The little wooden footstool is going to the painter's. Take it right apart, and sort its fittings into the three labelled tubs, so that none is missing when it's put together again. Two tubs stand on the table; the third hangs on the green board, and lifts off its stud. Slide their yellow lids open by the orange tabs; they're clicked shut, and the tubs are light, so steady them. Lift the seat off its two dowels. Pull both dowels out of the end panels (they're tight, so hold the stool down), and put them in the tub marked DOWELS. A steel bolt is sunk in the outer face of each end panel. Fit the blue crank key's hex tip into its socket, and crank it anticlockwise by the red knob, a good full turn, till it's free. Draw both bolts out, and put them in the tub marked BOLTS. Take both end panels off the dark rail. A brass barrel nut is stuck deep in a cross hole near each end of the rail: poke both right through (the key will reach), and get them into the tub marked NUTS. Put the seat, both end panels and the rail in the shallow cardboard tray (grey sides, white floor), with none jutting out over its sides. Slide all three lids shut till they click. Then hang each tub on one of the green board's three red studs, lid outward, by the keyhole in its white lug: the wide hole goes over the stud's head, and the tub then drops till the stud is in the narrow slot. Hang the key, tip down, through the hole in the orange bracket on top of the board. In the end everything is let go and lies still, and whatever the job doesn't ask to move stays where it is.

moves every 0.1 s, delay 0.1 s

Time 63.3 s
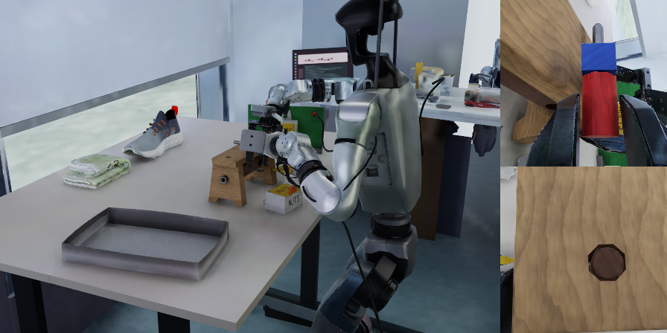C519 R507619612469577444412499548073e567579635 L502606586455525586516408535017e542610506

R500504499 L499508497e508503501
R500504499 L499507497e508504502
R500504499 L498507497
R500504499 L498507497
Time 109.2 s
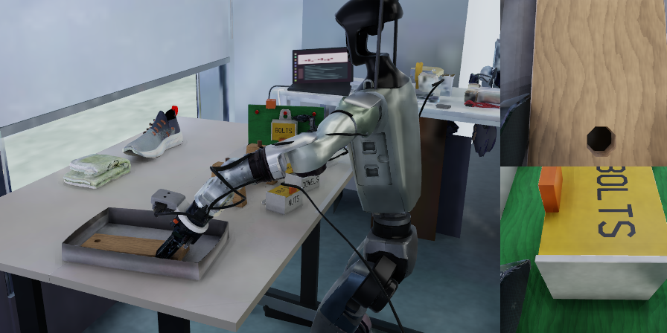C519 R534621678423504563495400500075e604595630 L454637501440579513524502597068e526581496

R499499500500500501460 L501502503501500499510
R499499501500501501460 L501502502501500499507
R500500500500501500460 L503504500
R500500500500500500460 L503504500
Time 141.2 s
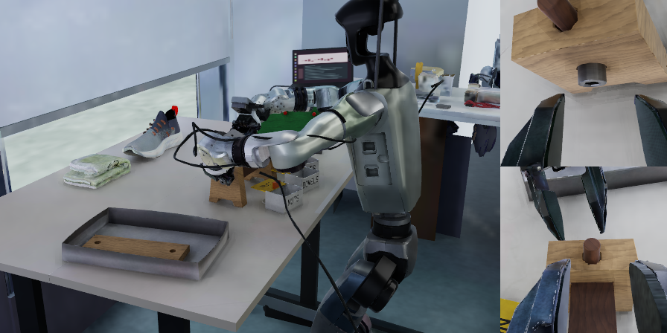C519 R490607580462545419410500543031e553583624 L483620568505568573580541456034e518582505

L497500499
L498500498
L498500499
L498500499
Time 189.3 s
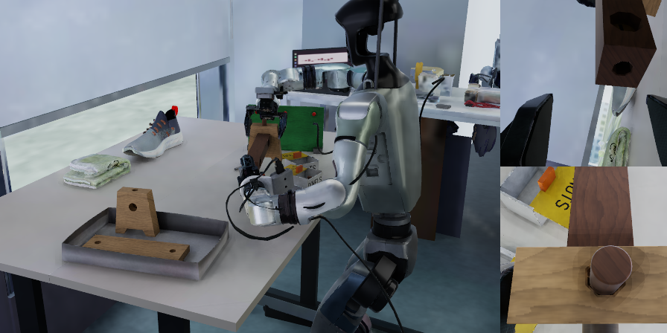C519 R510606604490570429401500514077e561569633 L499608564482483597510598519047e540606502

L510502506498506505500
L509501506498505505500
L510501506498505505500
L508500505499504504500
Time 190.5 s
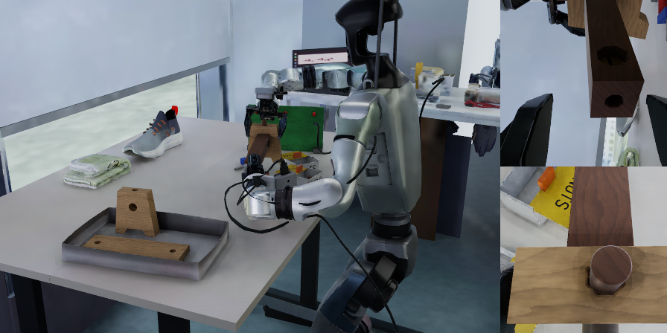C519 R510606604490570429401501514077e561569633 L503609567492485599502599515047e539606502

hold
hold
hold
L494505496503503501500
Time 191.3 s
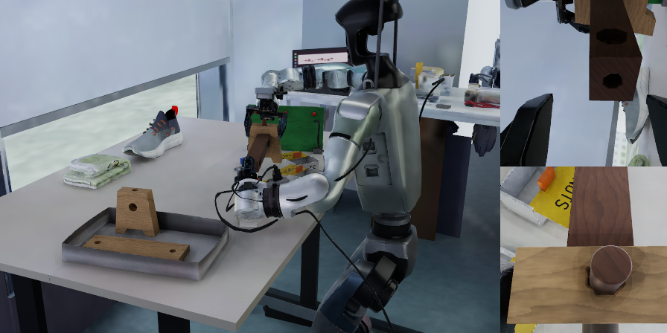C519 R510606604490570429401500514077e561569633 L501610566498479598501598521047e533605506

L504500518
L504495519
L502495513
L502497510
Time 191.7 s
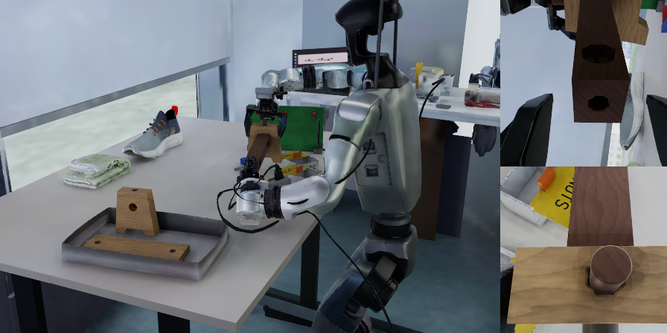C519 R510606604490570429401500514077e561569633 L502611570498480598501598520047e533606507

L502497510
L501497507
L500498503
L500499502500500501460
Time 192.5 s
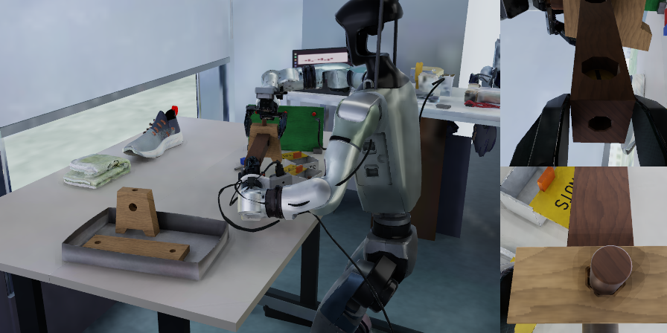C519 R510606604490570429401500515077e561569633 L503610573498480598501598520028e534607508

L500500501500500500473
L499496499497500501490
L499493497494500502490
L499490495493500502490e499489486
L498490493493500502490e498487484
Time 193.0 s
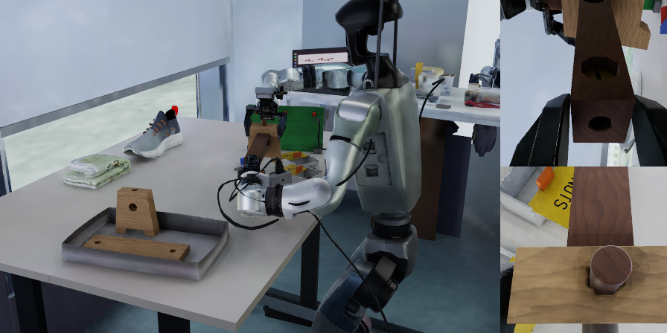C519 R510606604489570429401500515077e561569633 L502609573499485599500599515028e534607507

L498493493495500501490
L498496493
L498498492
L497499491
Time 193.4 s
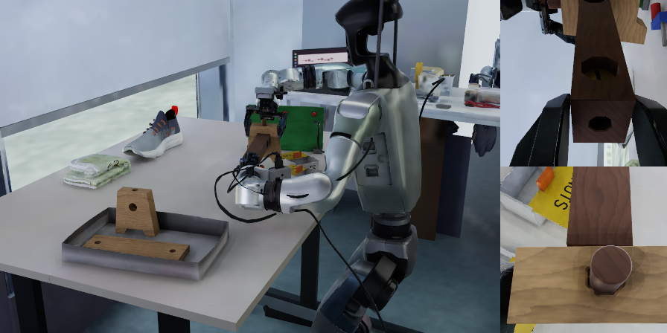C519 R510606604490570429401500515077e561569633 L502607571499491600498600509028e533603503

L497497490498499500490
L497495491496499501490
L497493493496499501490
L498494495496500501490
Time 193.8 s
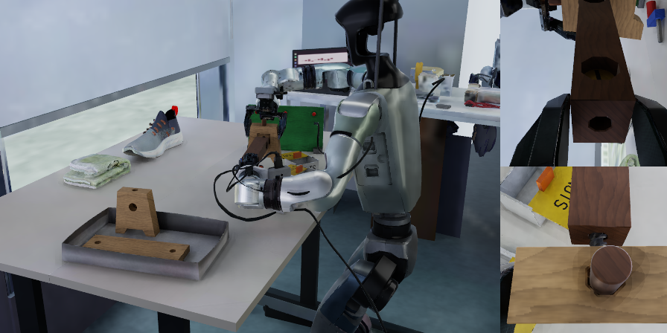C519 R510606604490570429401500515077e561569633 L501607568499494600498600506028e533601502

L498498495500500500490e498492494
L498501495503499500490e499496498
L498505497506499499490
L498507498506499498490
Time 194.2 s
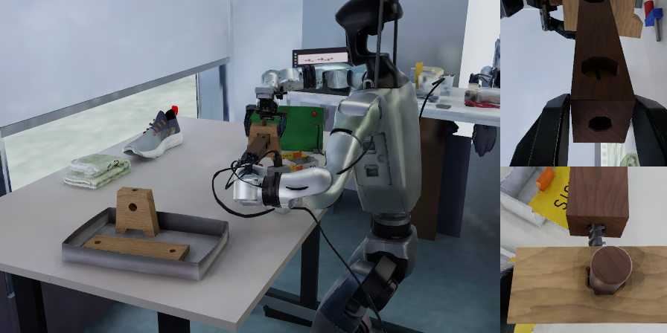C519 R510606604490570429401500515077e561569633 L501606567499494600498600506028e533600500

L499505499504500499490
L499502499
hold
L499498499
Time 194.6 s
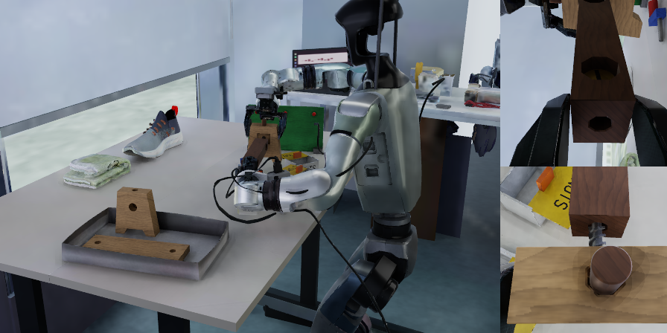C519 R510606604490570429401500515077e561569633 L501608566499490600499600510028e533601502

L499498499
L499498500
hold
hold
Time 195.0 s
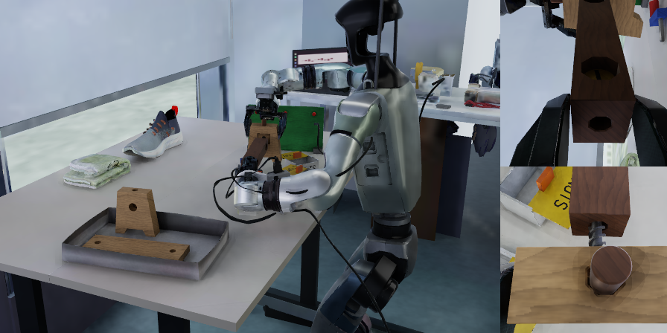C519 R510606604490570429401500515077e561569633 L501608566499490599499599510028e533601502

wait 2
L499499495
L498500491
L497500489
L497501492
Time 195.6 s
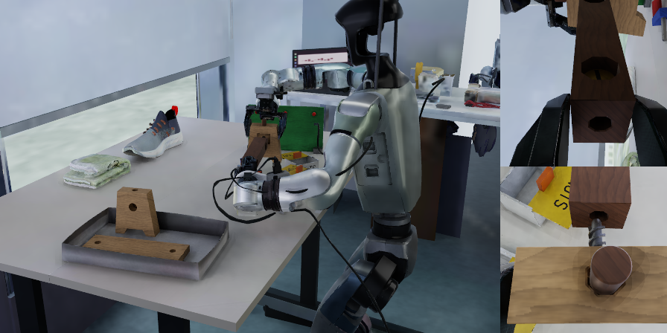C519 R510606604490570429401500515077e561569633 L501608565499489599499599511028e532601501

L498500493498500500490
L498500493
L498500491
L497501491
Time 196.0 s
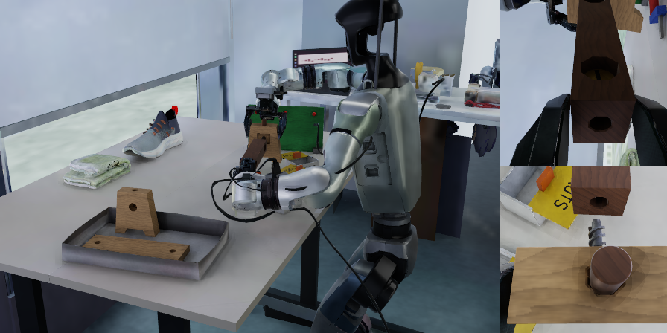C519 R510606604490570429401500515077e561569633 L500608563499490599499599510028e532599501

L498501493e498491494
L499501496e499492495
hold
L500498499
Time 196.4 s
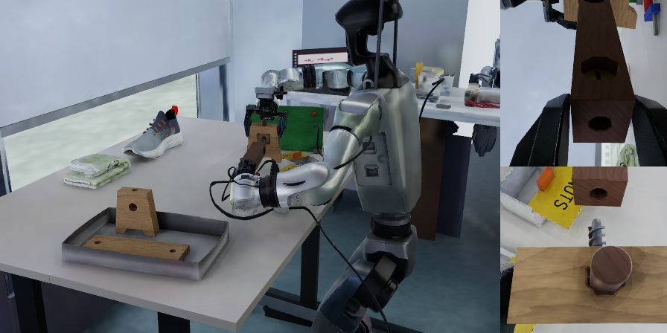C519 R510606604490570429401500515077e561569633 L500608560499491600499600509028e531597499

hold
L499499499
hold
hold
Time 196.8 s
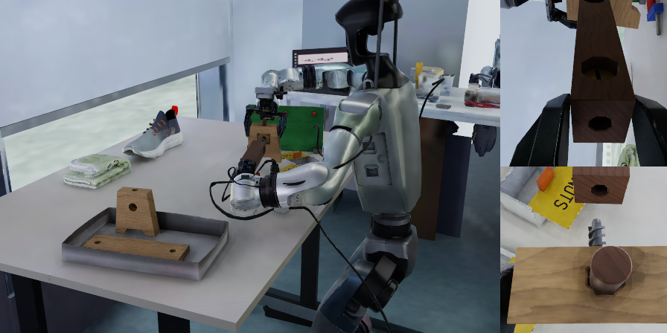C519 R510606604490570429401500515077e561569633 L499608560499491600499600509028e531597499

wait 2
L506497503
L512494506
L511493511
L506492514
L503496514
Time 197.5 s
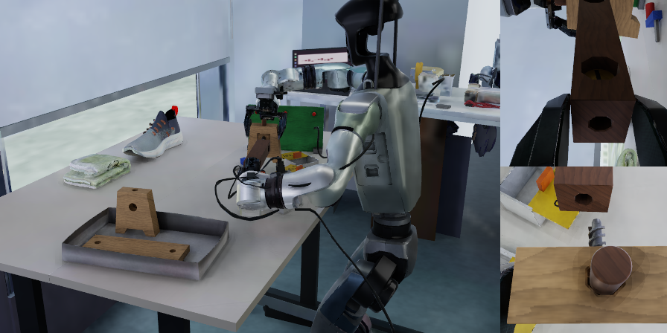C519 R510606604490570429401500515077e561569633 L502607562499492600500600508028e534597498

L503497513
L504498514
L504498514
L503498510
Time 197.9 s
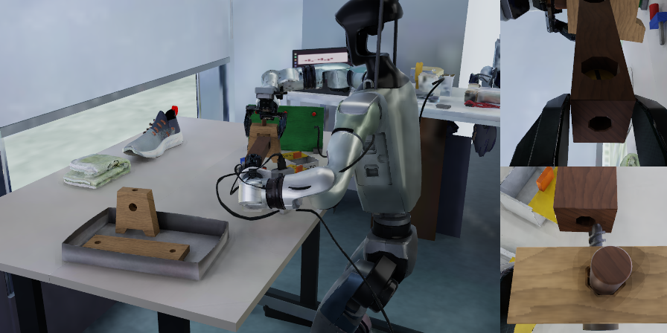C519 R510606604490570429401500515077e561569633 L503606566498491600499600509028e534599499

L502498505
L501498503
L502499502
L500499497
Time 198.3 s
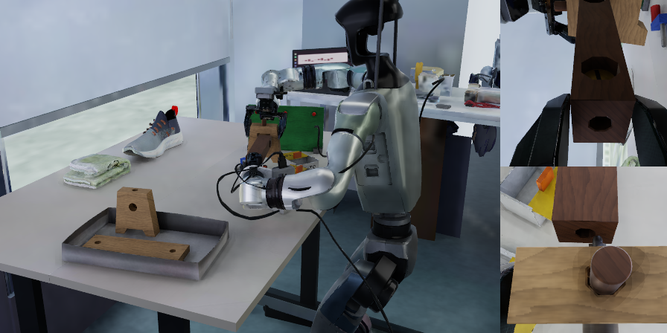C519 R510606604490570429401500515077e561569633 L503606568498491600499600509028e534599499

L499500493
L498502490
L498503493
L499502494
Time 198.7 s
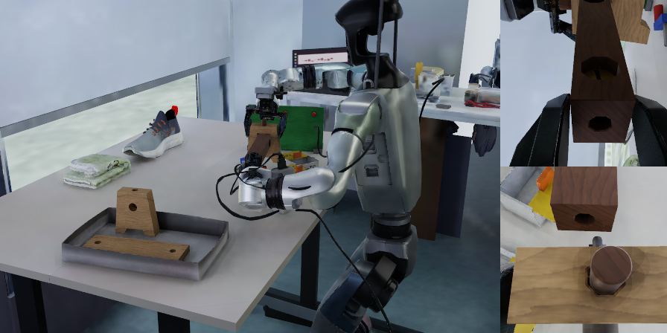C519 R510606604490570429401500515077e561569633 L503606566499490599499599510028e534599499

L499502493
L498502491
L498503491
L499503493
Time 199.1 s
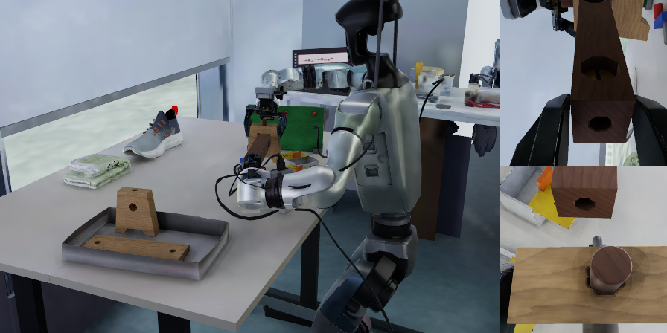C519 R510606604490570429401500515077e561569633 L503606564499489599499599511028e534598498

L499503496
L500503498
L500503499
hold
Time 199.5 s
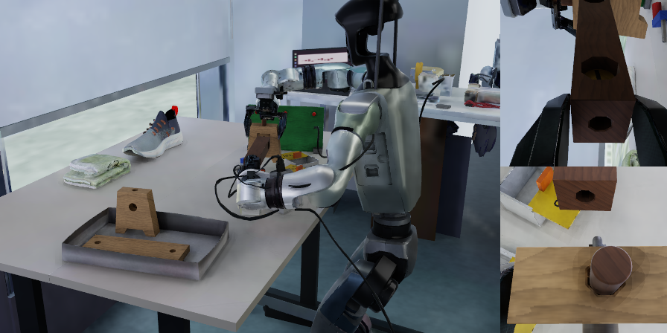C519 R510606604490570429401500515077e561569633 L502606562499490599499599510028e534598498

L500502499
hold
hold
hold
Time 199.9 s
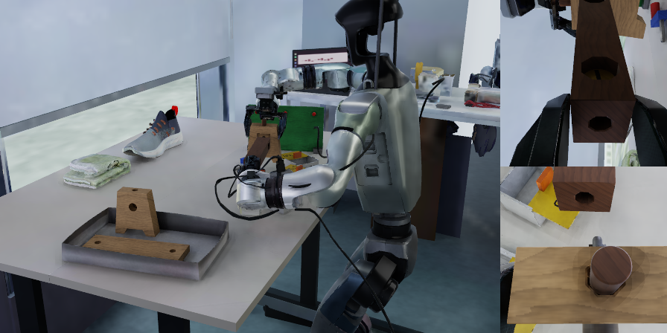C519 R510606604490570429401500515077e561569633 L502606562499490600499600510028e534598498

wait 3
R495501502500508500490 L496500500498492499490
R489502504499516500490 L492500501496484497490
R487502506498521499490 L488495505497480495490
R487500505497522499490 L485490508498480494490
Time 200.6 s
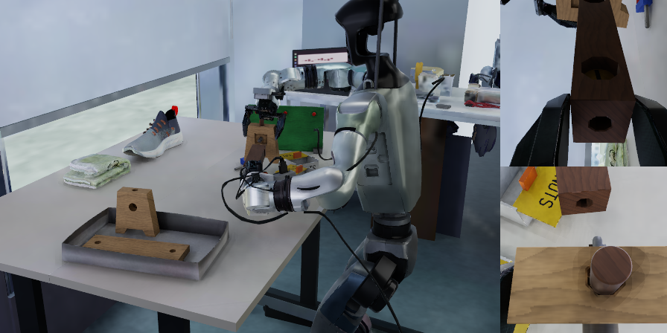C519 R508607605483570431403499523077e562569634 L502609561490497599501600504028e538598496

R488500507497522498490 L484490510497482490490
R488501508497522498490 L484491511497483487490
R488503509497522498490 L486492512497488483490
R488503511497522498490 L488494511496491480490
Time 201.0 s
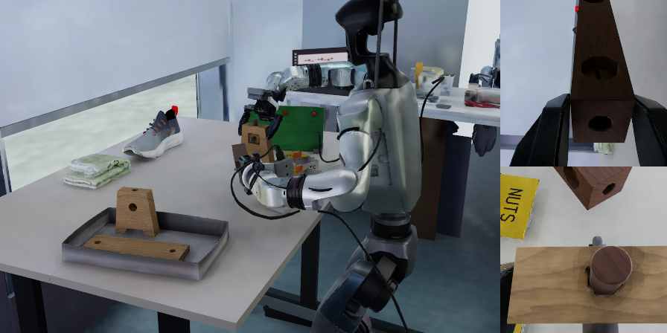C519 R503608607464569437414501550077e565568635 L495607565466506594513599498028e543598493

R488506510497522498490 L490495510496496477490
R488508509498523499490 L491494510498498476490
R489513504498523501490 L493495508499501476490
R491517499499522502490 L495496506499502476490
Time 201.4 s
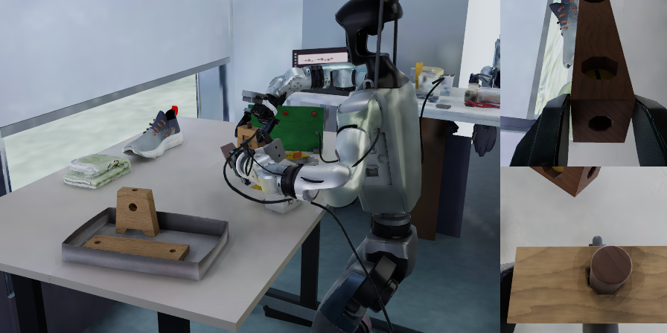C519 R499611610450569448431503572077e566570636 L490606568464521591538593494028e540595493

R493521489500521504490 L496496503500504476490
R494523481501520506490 L495496501500505476490
R497515483500512505490 L497495498501506476490
R498506492500506504490 L498495496502506476490
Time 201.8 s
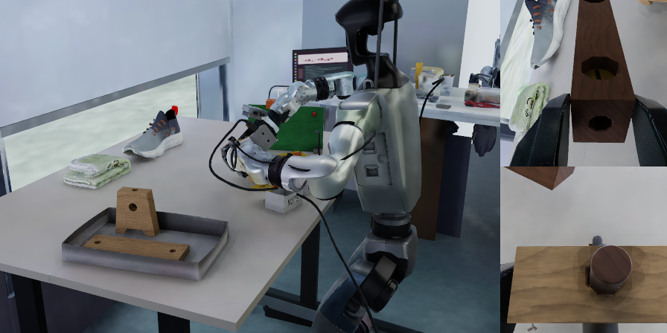C519 R497620607436568463450501587077e567576636 L488604569475531592561579490028e534591494

R497500500500502503490 L500496493503507476490
R499502498 L501495492503508477490
R499503498 L505496488503508478490
R499505499 L507496486503508479490
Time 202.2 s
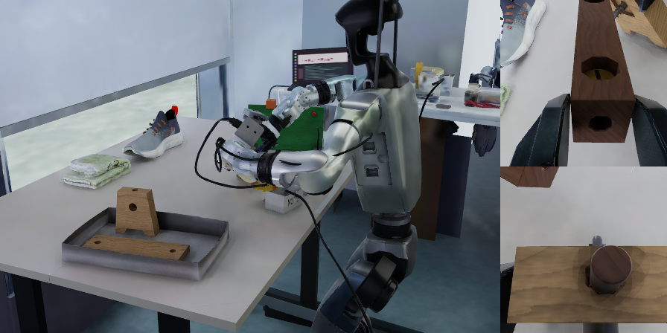C519 R496621606434566465454500589077e567578635 L488604566492534594580558486028e530589496

R500504500 L512498483502508479490
R500502501 L515499481502508479490
L523505478500508479490
L528508477500508479490
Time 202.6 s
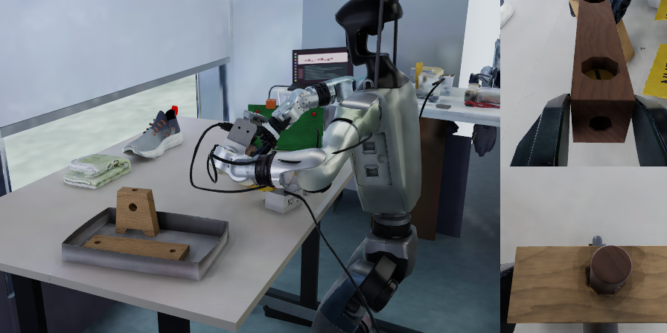C519 R496622605434566465454500589077e567579635 L492605560509533594591535479028e530588495

L520504484500506486490
L521504488500504490490
L524508488498504491490
L528510488497505490490
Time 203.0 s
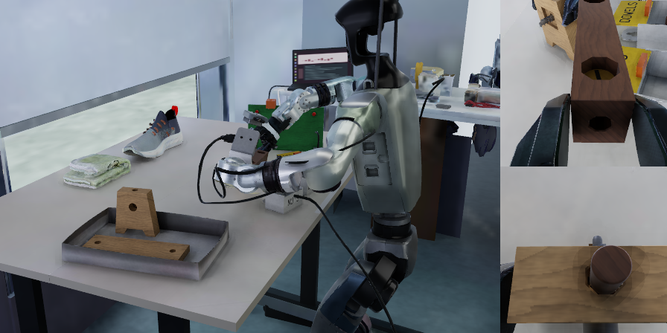C519 R496623606433566465454500589077e567579635 L500609553520533592595516474028e533587493

L522505492499505493490
L519504494499504495490
L516504496499504497490
L514503497499503498490
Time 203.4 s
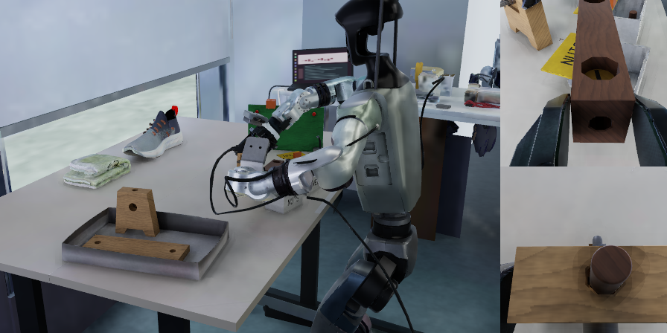C519 R496623606433566465454500589077e567579635 L507613550526533591595506471028e537585490

L511502498500502498490
L510503498500502498490
L508502499500502499490
L509503498499502498490
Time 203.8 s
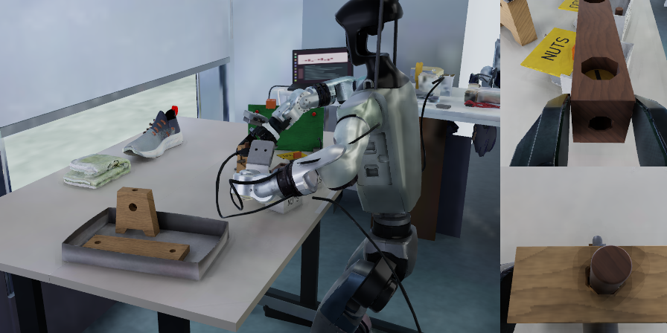C519 R496623606433566465454500589077e567579635 L511614549528534590595503469028e538585489

L509504498499502498490
L508503498
R500500500500500500514 L505501499e498495500
R500500500500500500511 L504501499e498495500
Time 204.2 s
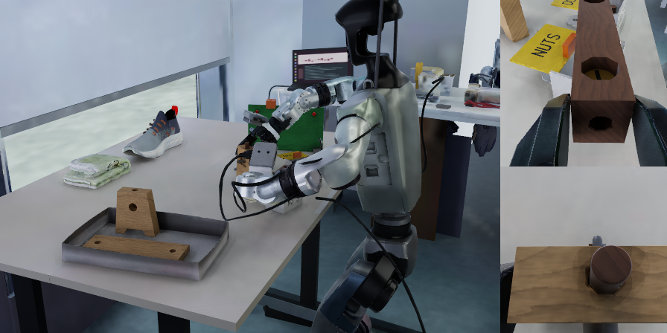C519 R496623606433566465454500589077e567579635 L513616549529534589595500469028e539584489

R500500500500500500509 L503499500
L502499500
hold
L502499500
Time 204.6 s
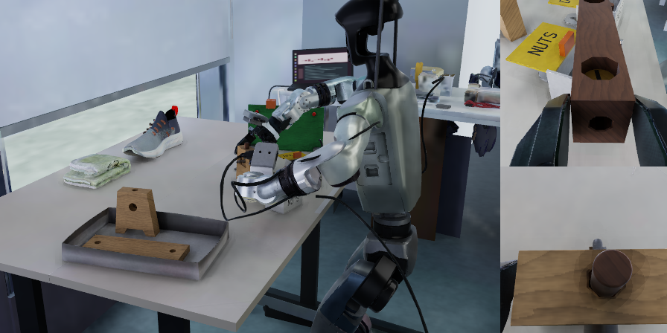C519 R496622606433565465454499589086e567579635 L514616548530535589595501468028e539583489

hold
hold
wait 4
R504494502
R509489504
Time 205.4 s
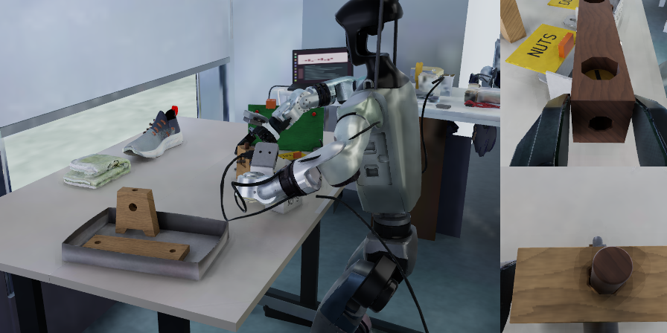C519 R497622606433566465454499589086e568578636 L514616548530534589595501468028e539583489

R516478505
R519470505
R523463506499498495500
R525460506499497491500
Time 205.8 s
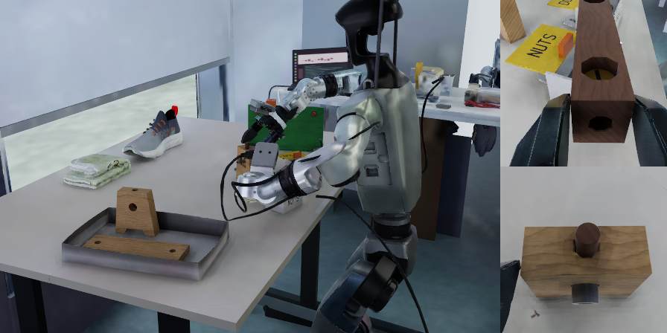C519 R501614610433566467454497589086e573573638 L514616549530534589595501468028e539583489

R518467511499499488500
R511478516499501488500
R496491525499507489493
R486498532500511491493
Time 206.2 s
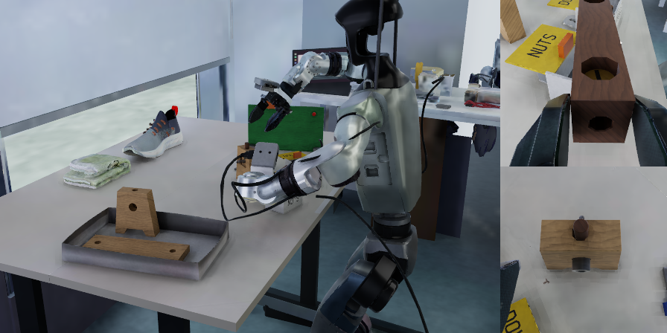C519 R506601615440573467453501588085e575564638 L514616549530534589595501468028e539583489

R486503527501510493495
R483508529502512495488
R478511528502514497489
R476512529502516497494
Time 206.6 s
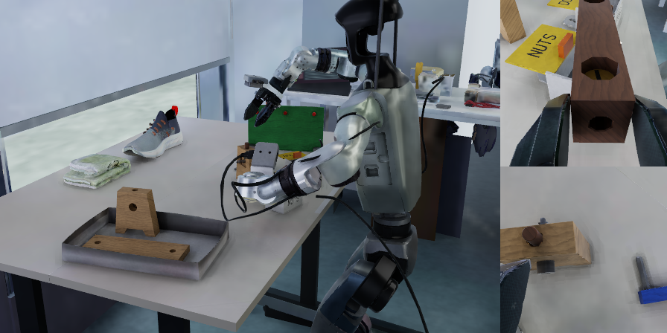C519 R500602623443578474463504593072e568562636 L514616549530534589595501468028e539583489

R475513531503519498490
R473514532504521499491
R481510525503516500495
R484510524503517501492
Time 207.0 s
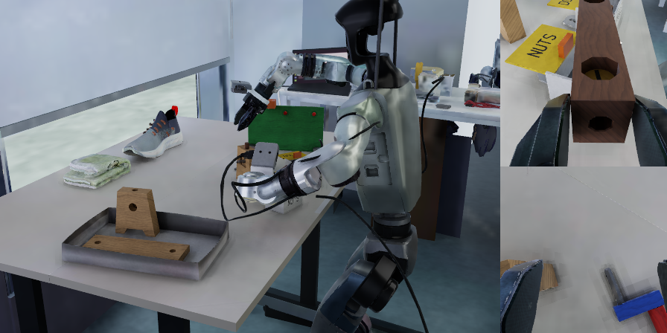C519 R491607630441580487482503598061e559565631 L514616549530534589595501468028e539583489

R483511523503520501492
R482514520502523501489
R486514521502525501492
R492513518501525501490
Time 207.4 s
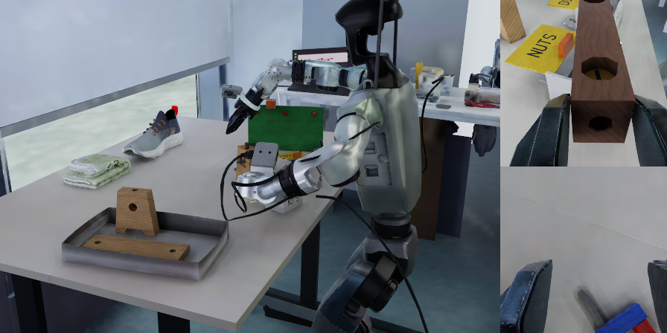C519 R484611637439579505505498600049e553568626 L514616549530534589595501468028e539583489

R496513515501525501493
R500512510501524501492
R503511508500524501495
R507510503500523501500
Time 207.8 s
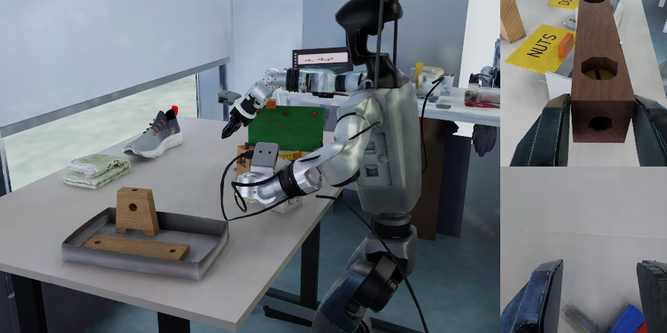C519 R483617641443579524535497594038e550572623 L514616549530534589595501468028e539583489

R509509500499522501500
R513508496498521501500
R516507496498522501500e507527499
R520507492497521500500e509531498
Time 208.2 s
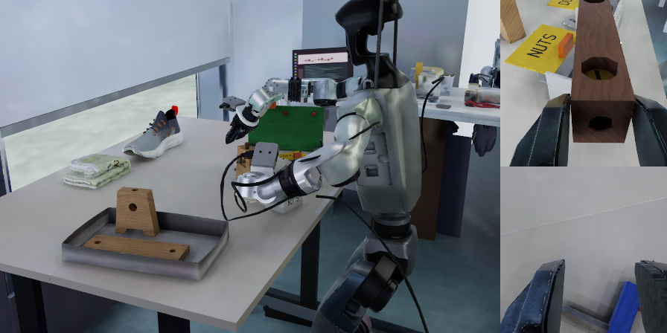C519 R488622642453580538560497580037e552579623 L514616549530534589595501468028e539583489

R520503496498519501500
R515497499500515502500
R511498495500510501500
R510500494499507501500
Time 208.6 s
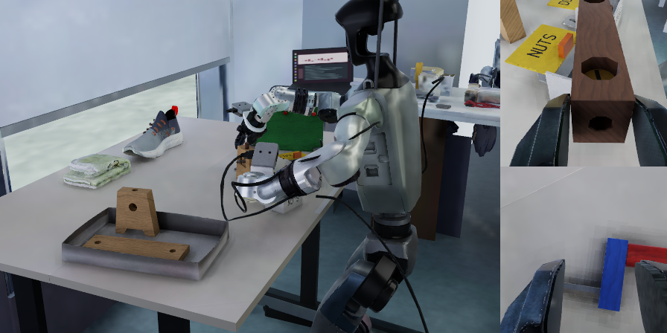C519 R495624641463581546577499564037e555588623 L514616549530534589595501468028e539583489

R509502493498505500500
R507502493499504500500e503512494
R506502495499504500500e502512493
R506501496500503500500
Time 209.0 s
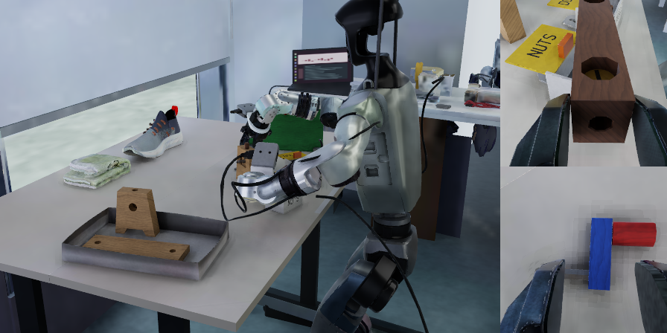C519 R498625640467582546582500558037e557591623 L514616549530534589595501468028e539583489

R506499499501504500500
R505500496501503500500
R503500496
R500499497
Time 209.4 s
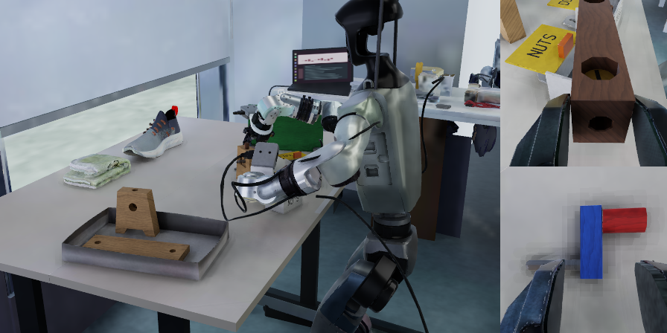C519 R500626639470583546585501553037e557594621 L514616549530534589595501468028e539583489

R498499496
R499500497
R499499497
R499499497
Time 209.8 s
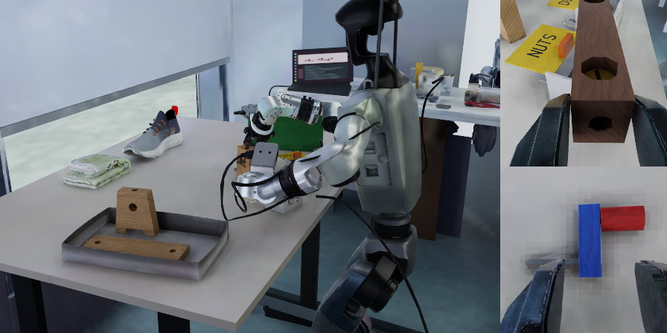C519 R501626639470583547585501552037e558595621 L514616549530534589595501468028e539583489

R499500497
R499500498
hold
hold
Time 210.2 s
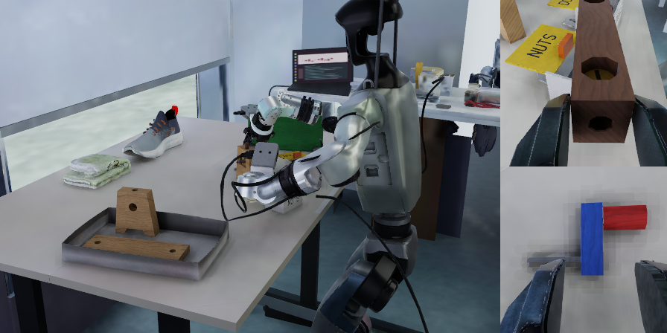C519 R501626639470583547585501553037e558595621 L514616549530534589595501468028e539583489

hold
R496508504
R493515508
R495514508
R495512507
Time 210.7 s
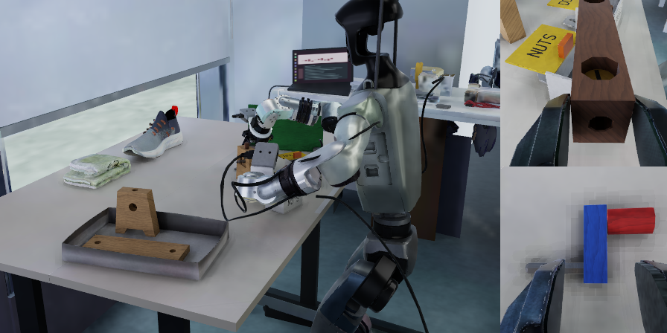C519 R499629640470583547585500553037e557594620 L514616549530534589595501468028e539583489

R494511507
R495511507
R496510507
R497505504
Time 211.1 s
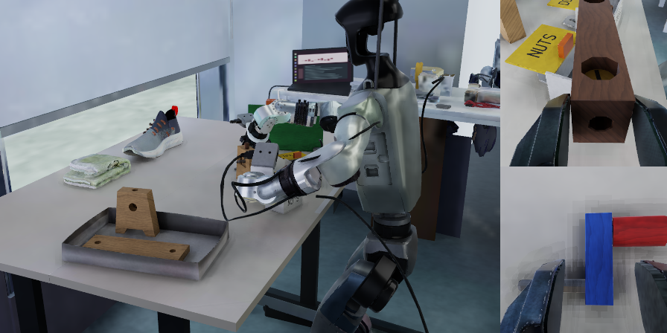C519 R498634642470583547585500553037e556593620 L514616549530534589595501468028e539583489

R498505503
R499505502
R499504502
R499505502
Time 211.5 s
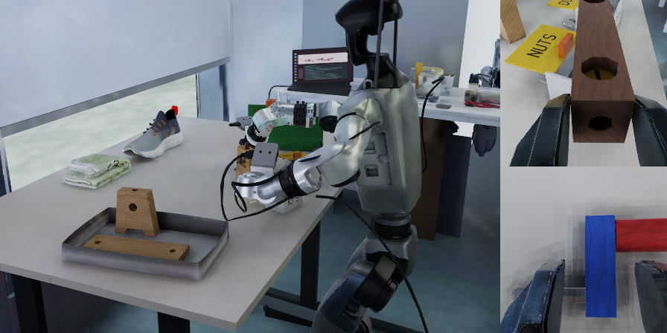C519 R497636643470583547585500553037e555593619 L514616549530534589595501468028e539583489

R499506502
R499505502
R499502502
R498499501
